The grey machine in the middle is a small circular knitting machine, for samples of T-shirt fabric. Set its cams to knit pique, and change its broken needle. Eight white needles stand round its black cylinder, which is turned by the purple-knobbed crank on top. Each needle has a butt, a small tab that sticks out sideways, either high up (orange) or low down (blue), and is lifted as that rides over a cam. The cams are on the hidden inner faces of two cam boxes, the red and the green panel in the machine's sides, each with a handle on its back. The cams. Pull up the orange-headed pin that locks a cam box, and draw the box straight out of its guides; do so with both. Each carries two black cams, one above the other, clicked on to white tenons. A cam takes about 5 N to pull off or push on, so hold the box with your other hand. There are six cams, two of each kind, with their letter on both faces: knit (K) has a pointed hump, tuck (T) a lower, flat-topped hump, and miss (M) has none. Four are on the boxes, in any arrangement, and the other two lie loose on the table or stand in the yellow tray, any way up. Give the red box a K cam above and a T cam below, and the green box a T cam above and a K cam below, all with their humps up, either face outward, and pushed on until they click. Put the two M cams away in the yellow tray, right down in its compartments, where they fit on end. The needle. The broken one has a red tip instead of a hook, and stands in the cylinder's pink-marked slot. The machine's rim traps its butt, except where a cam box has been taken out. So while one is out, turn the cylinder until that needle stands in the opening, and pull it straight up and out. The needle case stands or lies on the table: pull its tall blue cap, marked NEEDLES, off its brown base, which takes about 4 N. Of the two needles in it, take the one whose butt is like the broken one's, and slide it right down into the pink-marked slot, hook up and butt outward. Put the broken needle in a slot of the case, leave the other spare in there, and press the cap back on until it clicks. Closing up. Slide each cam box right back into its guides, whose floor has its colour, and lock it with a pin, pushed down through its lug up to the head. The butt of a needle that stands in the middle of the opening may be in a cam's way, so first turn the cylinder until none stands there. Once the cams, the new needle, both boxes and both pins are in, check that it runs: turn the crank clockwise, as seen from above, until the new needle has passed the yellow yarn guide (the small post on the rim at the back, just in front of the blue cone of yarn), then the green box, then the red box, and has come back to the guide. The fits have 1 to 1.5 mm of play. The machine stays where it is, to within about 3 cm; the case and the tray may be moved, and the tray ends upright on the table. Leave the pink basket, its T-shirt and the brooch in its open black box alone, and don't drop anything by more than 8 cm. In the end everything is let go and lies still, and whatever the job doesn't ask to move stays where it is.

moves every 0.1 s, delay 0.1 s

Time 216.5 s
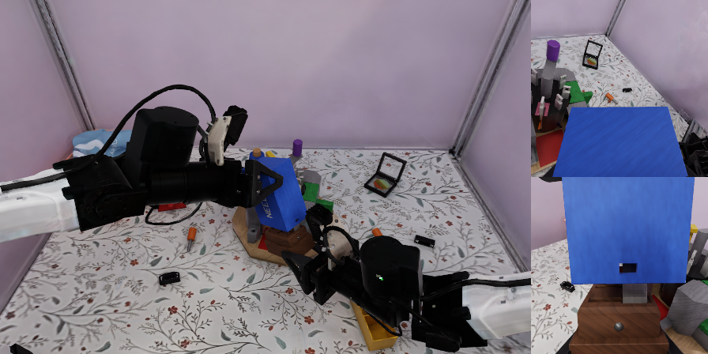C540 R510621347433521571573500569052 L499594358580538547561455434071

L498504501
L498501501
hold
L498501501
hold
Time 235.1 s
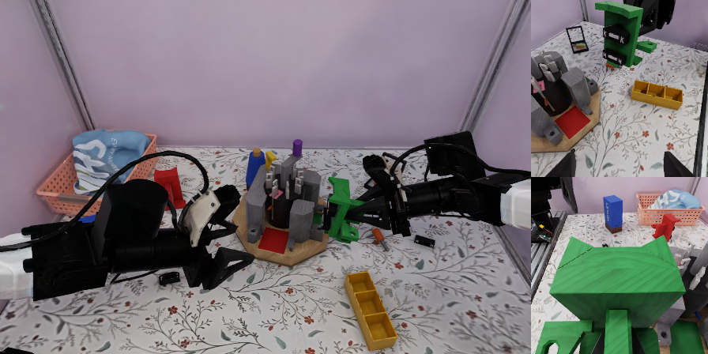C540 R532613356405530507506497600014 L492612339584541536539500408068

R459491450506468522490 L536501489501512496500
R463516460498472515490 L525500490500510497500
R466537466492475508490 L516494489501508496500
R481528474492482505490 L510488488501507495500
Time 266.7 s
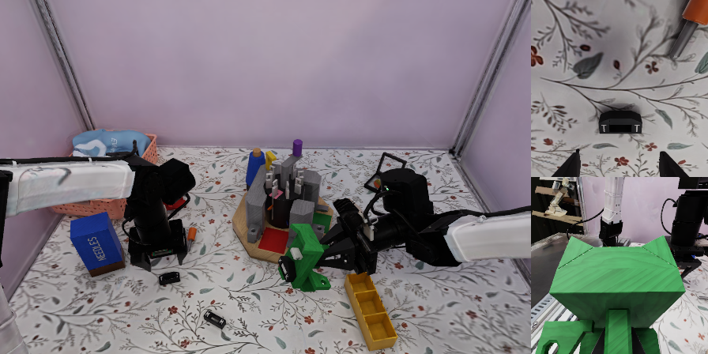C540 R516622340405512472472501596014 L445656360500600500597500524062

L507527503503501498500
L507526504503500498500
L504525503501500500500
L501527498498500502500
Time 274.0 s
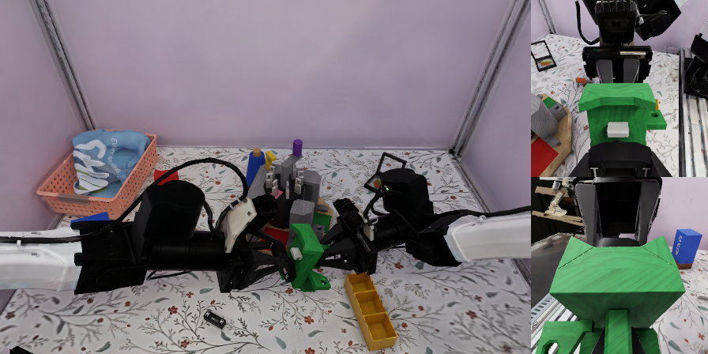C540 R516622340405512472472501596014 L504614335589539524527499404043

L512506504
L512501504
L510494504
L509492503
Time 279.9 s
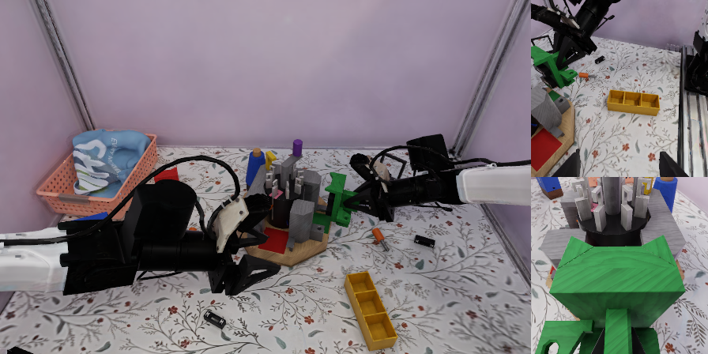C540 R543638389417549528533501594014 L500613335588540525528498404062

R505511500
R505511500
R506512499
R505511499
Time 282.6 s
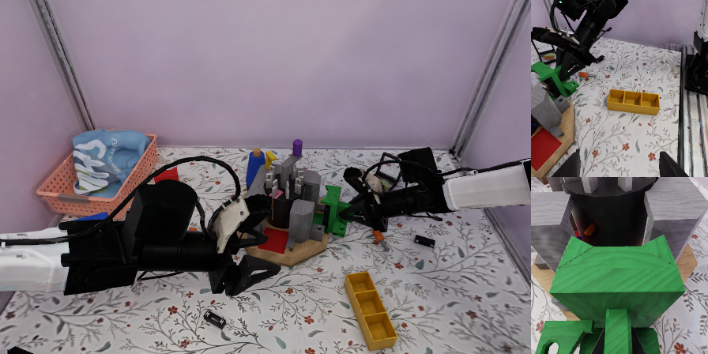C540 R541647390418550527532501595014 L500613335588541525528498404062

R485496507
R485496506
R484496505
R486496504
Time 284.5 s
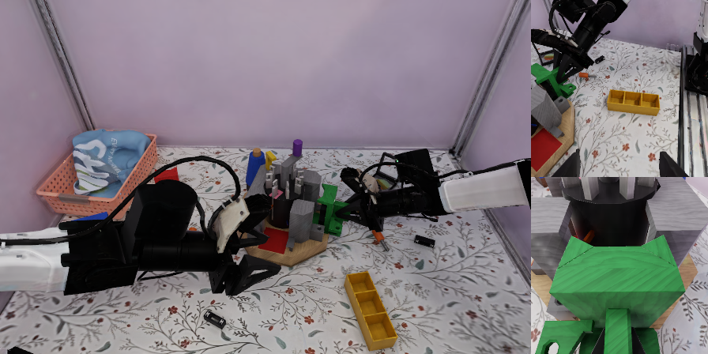C540 R540647391417548528531499595014 L500613335588541525528498404062

R489499494497498499490
R487499496497498499490
R484499498497498499490
R482500499497498499490
R480499500498498499490
R478499502
R475498503
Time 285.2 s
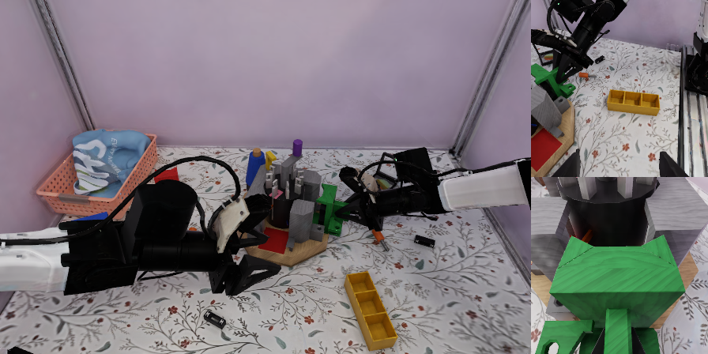C540 R539647391418550528532500595014 L500613335588541525528498404062

R475498503500497500490
R500500500500500500490
hold
hold
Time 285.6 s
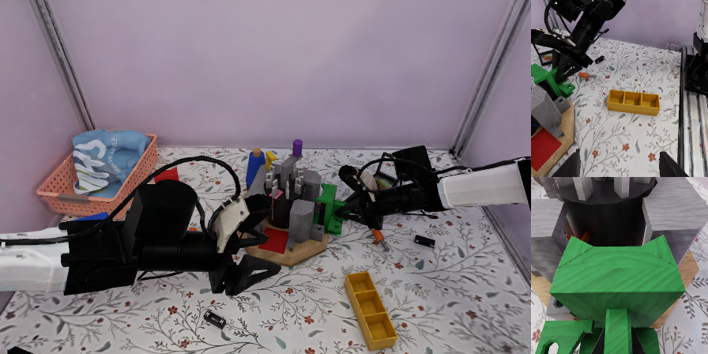C540 R539647391418550527532502595014 L500613335588541525528498404062

hold
hold
R497499497
R496498494501499500490
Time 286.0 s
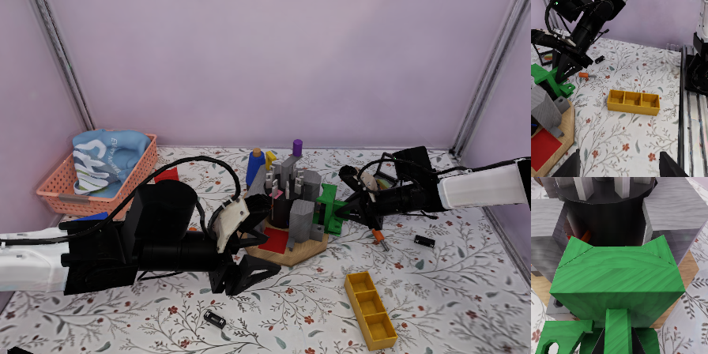C540 R539647391418550527532502595014 L500613335588541525528498404062

R496498491
R495497489
R495497488
R494498488499498499490
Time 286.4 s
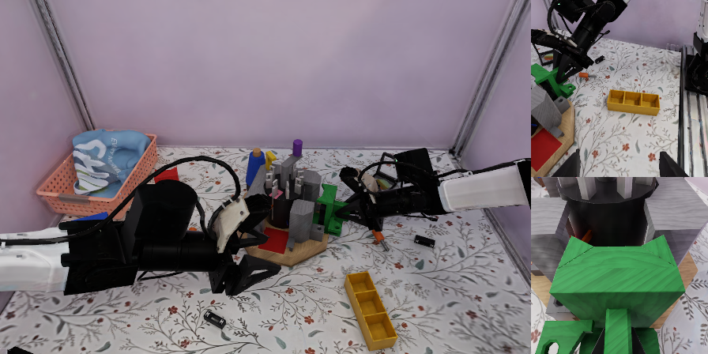C540 R539647391418549529532499595014 L500613335588541525528498404062

R494498487498498499490
R492499490497497499490
R489499492497497499490
R489499492497497499490
R487499494497497499490
R485499496497497499490
R483500497497497499490
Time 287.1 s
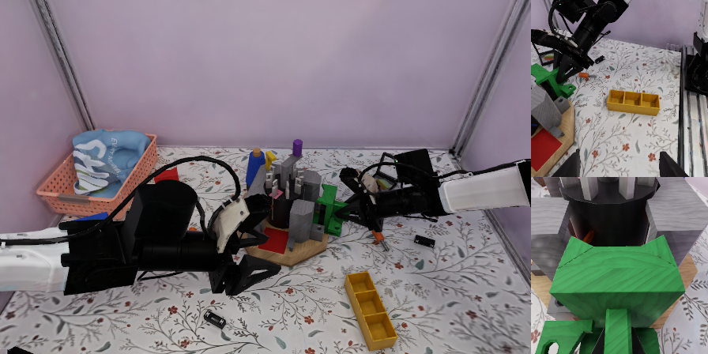C540 R539647391418549529533499595014 L500613335588541525528498404062

R481499499497497500490
R479499501498496500490
R477499503499496501490
R476499503500496501490
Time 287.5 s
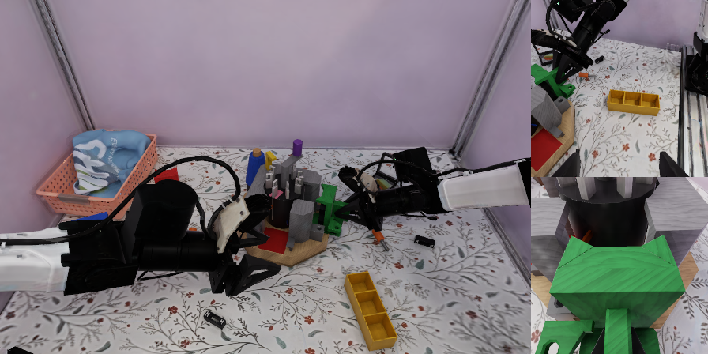C540 R539647391418551528533501594014 L500613335588541525528498404062

R500500500500500500490
hold
hold
hold
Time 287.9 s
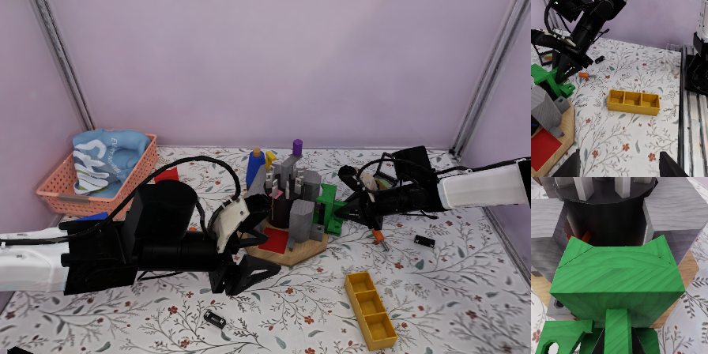C540 R539647391418551528533502594014 L500613335588541525528498404062

R497499497
R497498494502499500490
R496498491
R496498489
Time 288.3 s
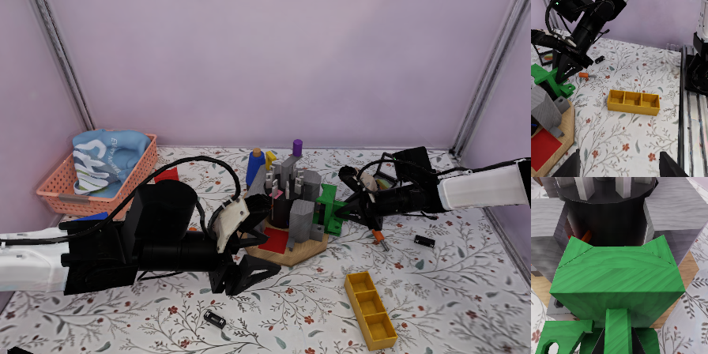C540 R539647391418550528533500594014 L500613335588541525528498404062

R495497489
R494498488499498499490
R494498487497498499490
R492499489497497499490
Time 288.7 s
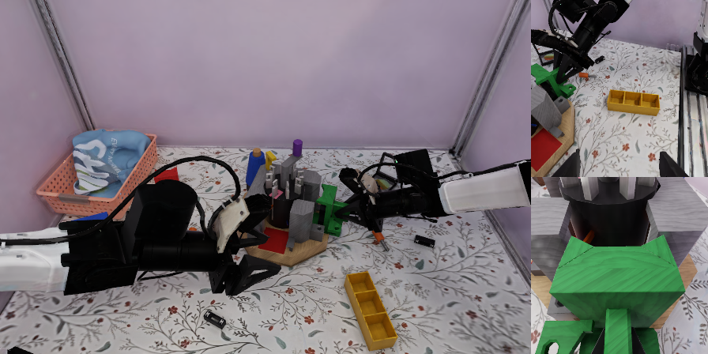C540 R539647391418549530533498594014 L500613335588541525528498404062

R489500491497497499490
R487500493497497500490
R485500495497496500490
R483500496497496500490
R481499498497496500490
R480499501497496500490
R478499502498496501490
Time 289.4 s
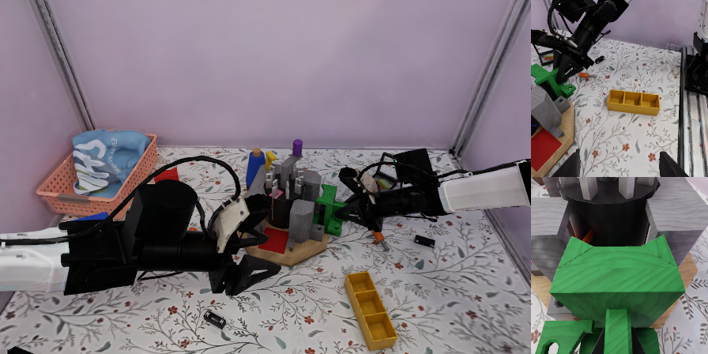C540 R539647391418550529533500594014 L500613335588541525528498404062

R477499503499496501490
R500500500500500500490
hold
hold
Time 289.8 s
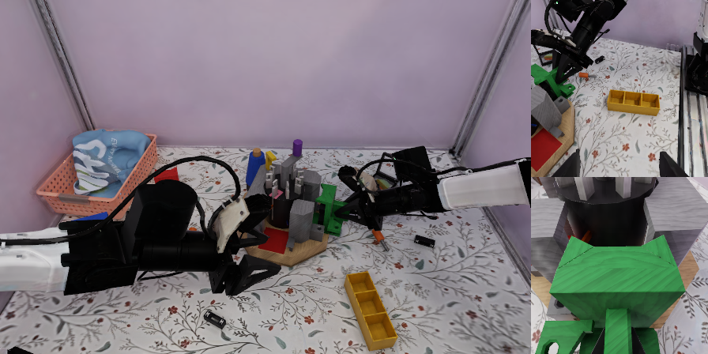C540 R539647391419551528533501594014 L500613335588541525528498404062

hold
hold
R498499497
R497499494
R497498494
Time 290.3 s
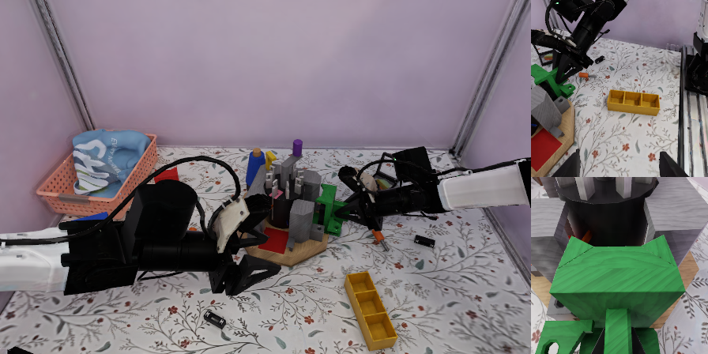C540 R539647391418550528533501594014 L500613335588541525528498404062

R496498491500499500490
R495498489
R495498488
R494498487498498499490
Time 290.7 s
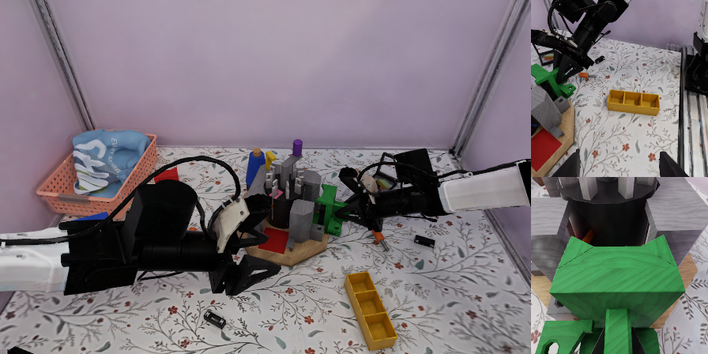C540 R539647391418549529533499594014 L500613335588541525528498404062

R494498485497498499490
R492499488497497499490
R490499490497497499490
R488500492496496500490
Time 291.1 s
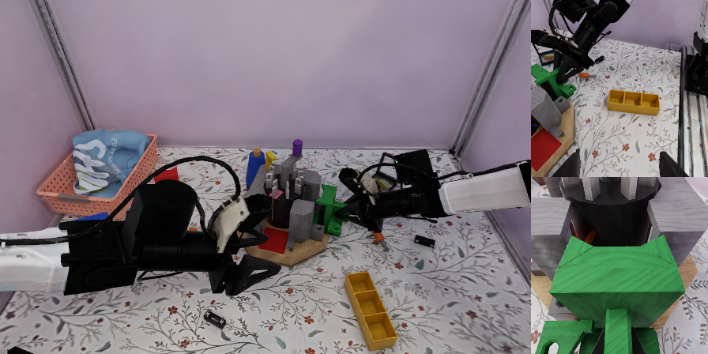C540 R539647391418549530533498594014 L500613335588541525528498404062

R486500494496496500490
R484500496496496500490
R482500498496496500490
R480500500497496500490
R478499503498496501490
R477499504499496501490
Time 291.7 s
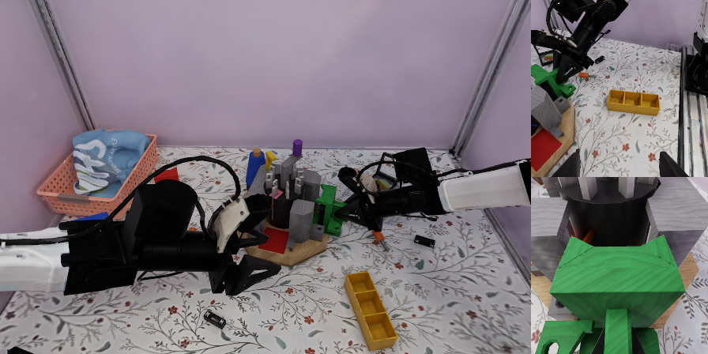C540 R539647391419551528533500594014 L500613335588541525528498404062

R500500500500500500490
R500500500500500500490
hold
hold
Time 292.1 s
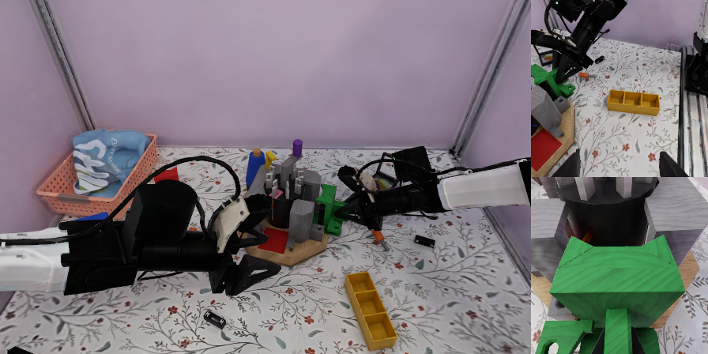C540 R539647391419551528533502594014 L500613335588541525528498404062

hold
R505499497
R510498495499500500490
R511498494
R513490493499501501490
R516482494500502501490
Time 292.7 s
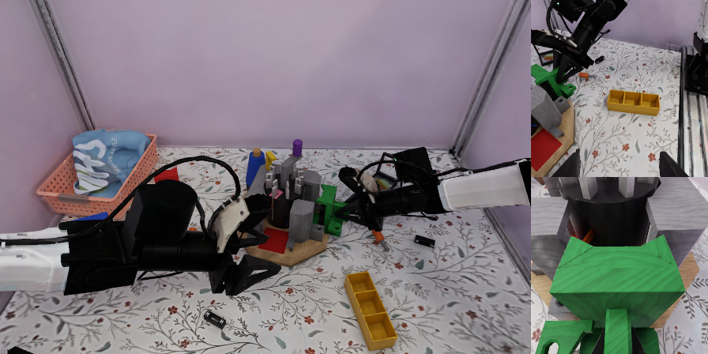C540 R540647391418550528532500595014 L500613335588541525528498404062

R515484494
R511486495
R505487495
R503489495
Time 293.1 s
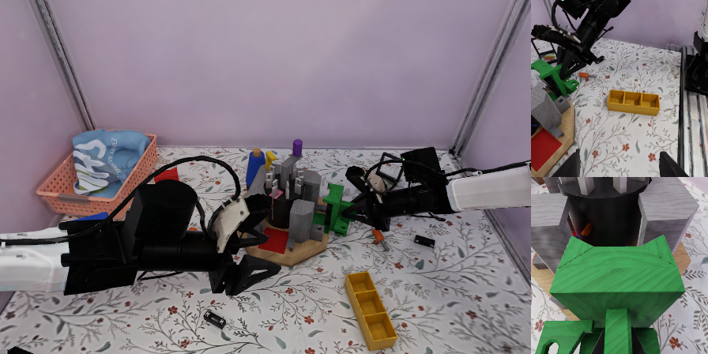C540 R543647390419551529534501594014 L500613335588541525528498404062

R502487496
R502487497
R502487497
R502487497
R502487497
